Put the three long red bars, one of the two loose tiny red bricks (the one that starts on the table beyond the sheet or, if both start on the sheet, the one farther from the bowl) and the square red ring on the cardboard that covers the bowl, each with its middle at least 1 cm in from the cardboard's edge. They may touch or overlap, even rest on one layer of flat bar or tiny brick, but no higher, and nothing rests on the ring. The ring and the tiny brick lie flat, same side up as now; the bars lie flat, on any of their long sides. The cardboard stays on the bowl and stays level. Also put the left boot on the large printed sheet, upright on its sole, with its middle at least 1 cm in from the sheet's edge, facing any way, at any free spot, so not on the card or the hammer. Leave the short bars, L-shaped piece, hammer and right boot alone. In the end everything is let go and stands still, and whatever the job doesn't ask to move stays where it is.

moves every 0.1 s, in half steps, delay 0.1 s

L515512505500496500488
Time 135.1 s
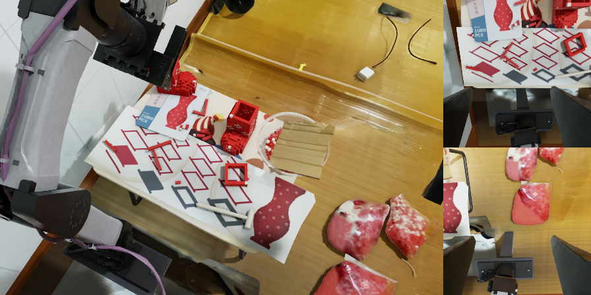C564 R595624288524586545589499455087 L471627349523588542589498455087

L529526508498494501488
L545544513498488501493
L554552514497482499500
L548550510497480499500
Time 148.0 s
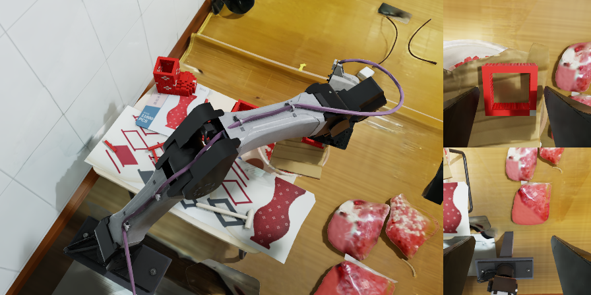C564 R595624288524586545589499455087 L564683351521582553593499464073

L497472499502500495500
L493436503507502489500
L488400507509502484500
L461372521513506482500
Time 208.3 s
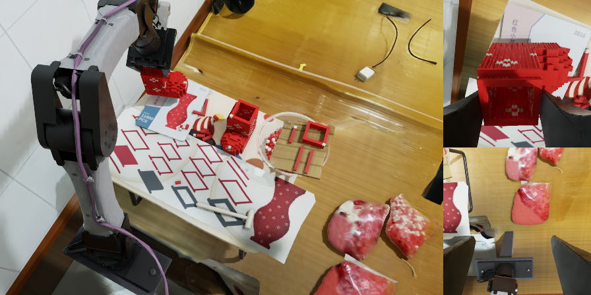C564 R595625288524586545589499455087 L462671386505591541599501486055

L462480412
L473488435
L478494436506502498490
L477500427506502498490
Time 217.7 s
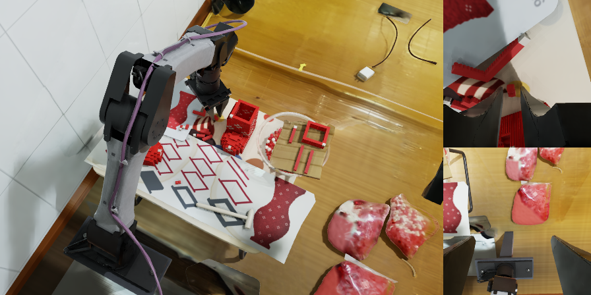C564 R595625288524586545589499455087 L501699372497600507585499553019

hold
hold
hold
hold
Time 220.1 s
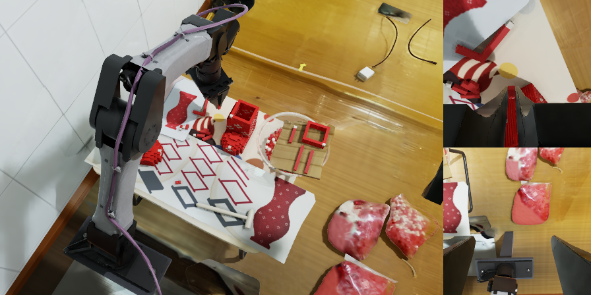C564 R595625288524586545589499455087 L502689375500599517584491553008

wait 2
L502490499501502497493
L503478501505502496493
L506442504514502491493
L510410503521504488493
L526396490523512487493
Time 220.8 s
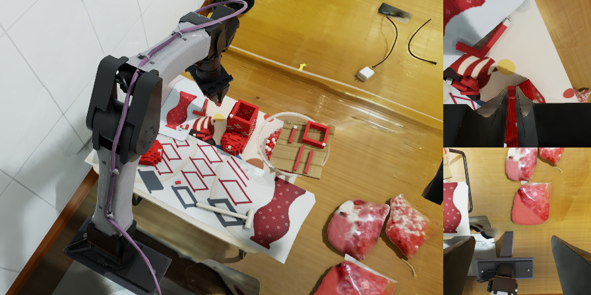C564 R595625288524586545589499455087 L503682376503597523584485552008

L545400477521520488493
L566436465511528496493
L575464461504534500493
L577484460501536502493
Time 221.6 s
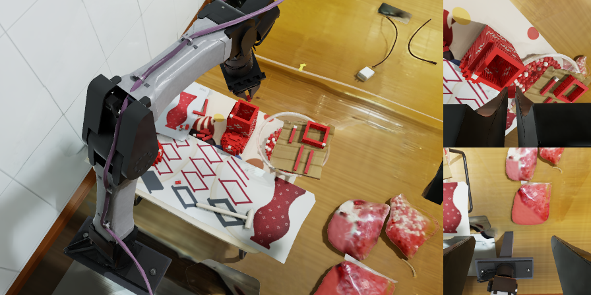C564 R595625288524586545589499455087 L523664362515594530595478524008

L566552449486536514493
L565550452488536513493
L562550449488536513493
L561554445489536515493
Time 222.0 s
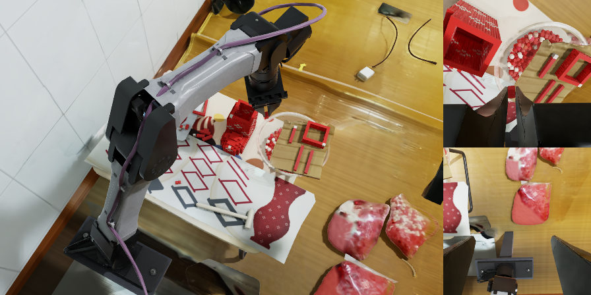C564 R595625288524586545589499455087 L533667353513596523599485507008

L558556444489534515493
L550562447489532515493
L540564453489528515493
L531562463489524515493
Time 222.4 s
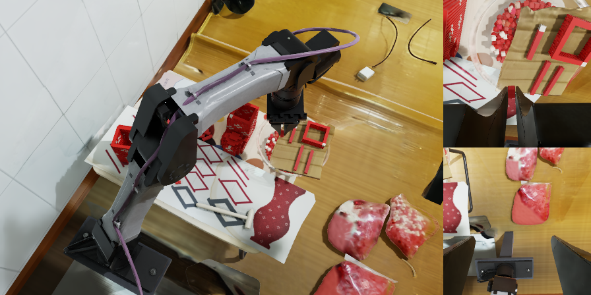C564 R595625288524586545589499455087 L542672344511598518599490492008

L527556469490520512493
L521550477492516512493
L513548484491512510493
L509550490491508510493
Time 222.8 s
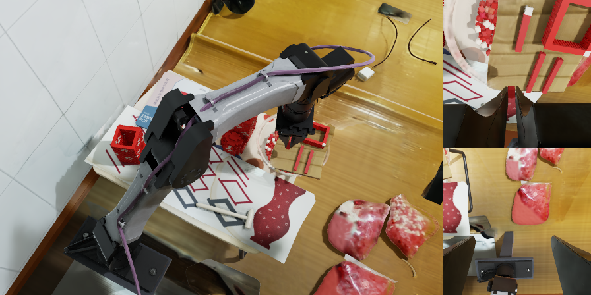C564 R595625288524586545589499455087 L545676339508599515599494484008

L506552493491506510493
L506552493491506510493
L505552492491506510493
L505550492491506510493
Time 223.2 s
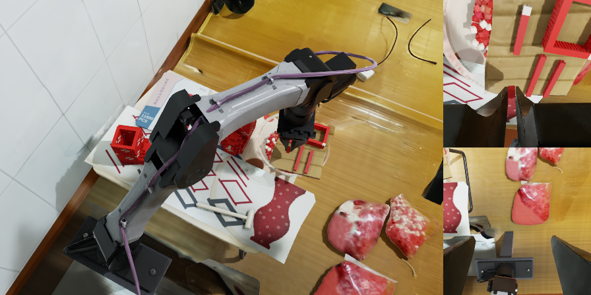C564 R595625288524586545589499455087 L545679339506599513599496484008

L505548492491506510493
L504544494493506509493
L504538494492506507493
L505534496494504507493
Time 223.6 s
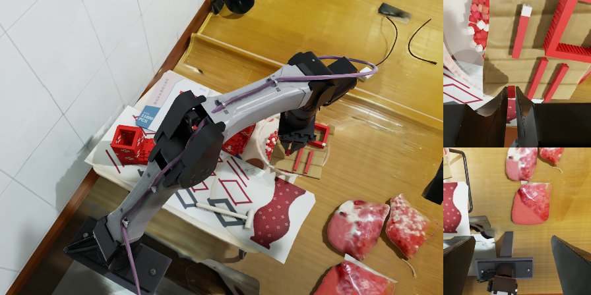C564 R595625288524586545589499455087 L545681338504599512598498483008

L505532496493504505493
L503534497493504505493
L502534495494504507493
L500530496494504507493
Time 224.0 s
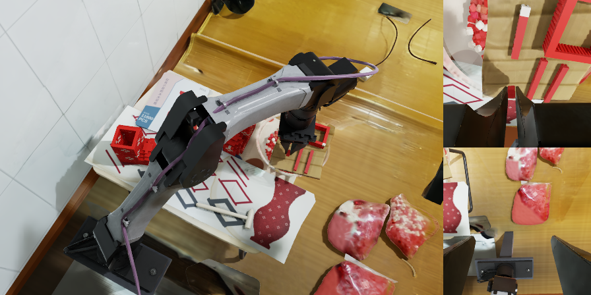C564 R595625288524586545589499455087 L545683338503599510598499482008

L503518497
L502504499
hold
hold
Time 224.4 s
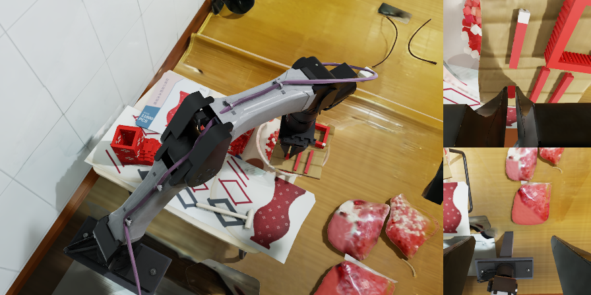C564 R595625288524586545589499455087 L545685338502600509598500481008

hold
L500500500500500500514
L500498500499500498511
L500498500499500498508
hold
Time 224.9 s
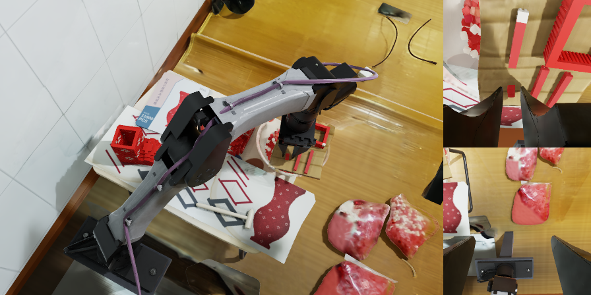C564 R595625288524586545589499455087 L546685337502600508598500481019

L498478501505500496500
L496458501509500495500
L488414496519498493500
L483370494529498487500
L477342496539498485500
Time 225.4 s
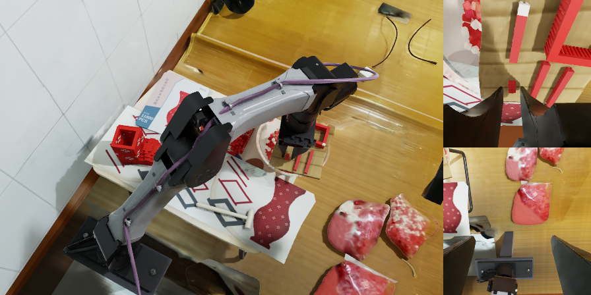C564 R595625288524586545589499455087 L545680336502599511598500479019

L470342499541496484500
L469394503532494494500
L476442509523492500500
L483472511516492503500
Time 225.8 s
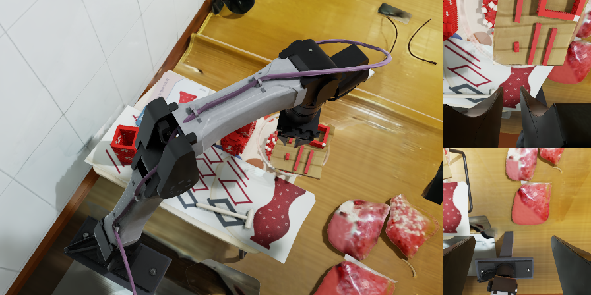C564 R595625288524586545589499455087 L542662334508597525598498478019

L487478511511494502500
L490480508510494498500
L495478508509494496500
L495480508509494496500
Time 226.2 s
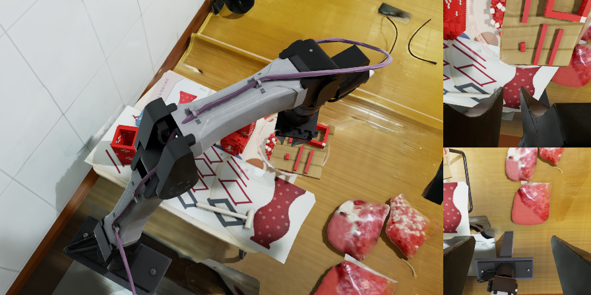C564 R595625288524586545589499455087 L541662334506596526598500479019

L495480508509496496500
L496480506507496497500
L497482503505498496500
L498486501
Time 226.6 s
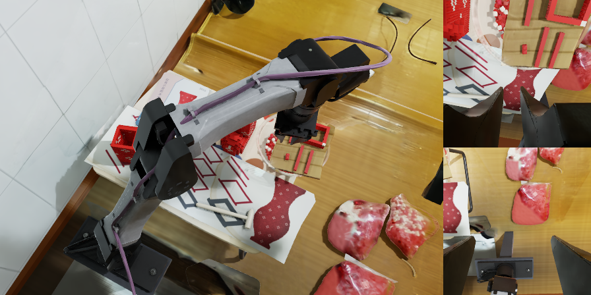C564 R595625288524586545589499455087 L540661335505596529598500480019

L498492501
hold
L500504500
L500506500
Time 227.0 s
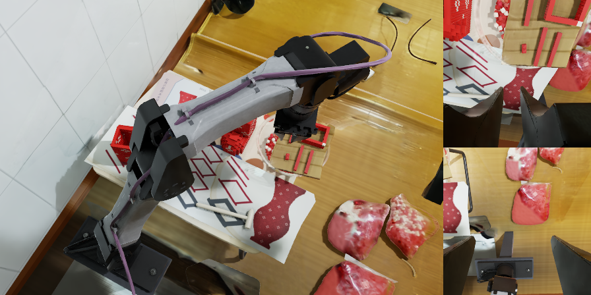C564 R595625288524586545589499455087 L540659335507595530598499480019

L500506500
L500506500
L500506500
L500506500
L499506498
L499506498
L500504500
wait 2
L500502500500500500540
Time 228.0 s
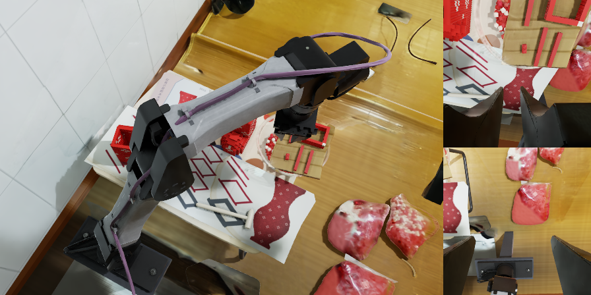C564 R595625288524586545589499455087 L540659335506595530598499480019

L500502500500500500540
L500504500500500500540
L500502500500500500530
L500502500500500500521
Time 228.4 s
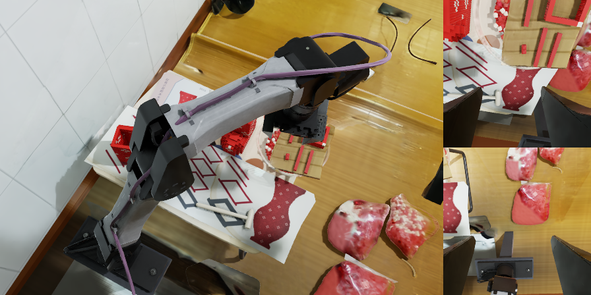C564 R595625288524586545589499455087 L540660335507595530598499480080

L500500500500500500507
hold
hold
hold
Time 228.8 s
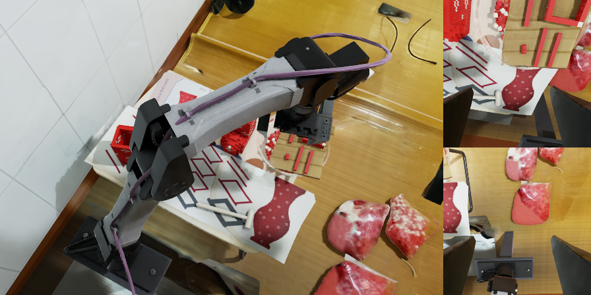C564 R595625288524586545589499455087 L540660335506595530598499480087

hold
hold
hold
hold
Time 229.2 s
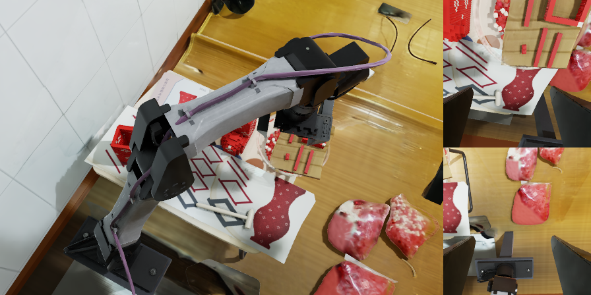C564 R595625288524586545589499455087 L540660335506595530598499480087

hold
hold
hold
hold
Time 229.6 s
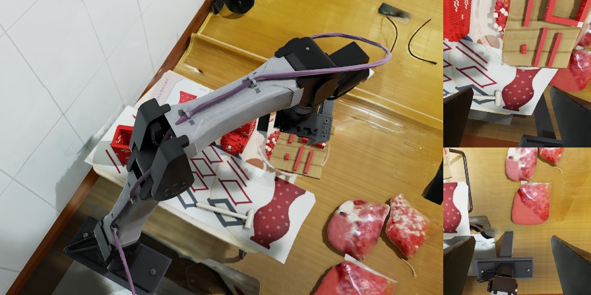C564 R595625288524586545589499455087 L540660335506595530598499480087

hold
hold
hold
hold
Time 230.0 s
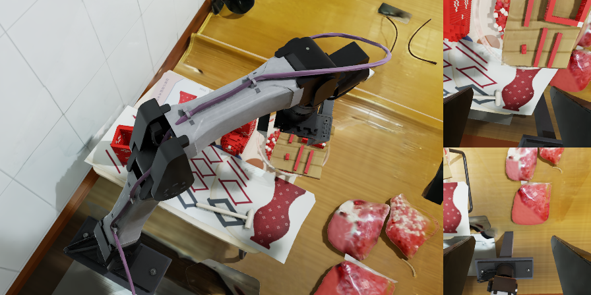C564 R595625288524586545589499455087 L540660335506595530598499480087

done
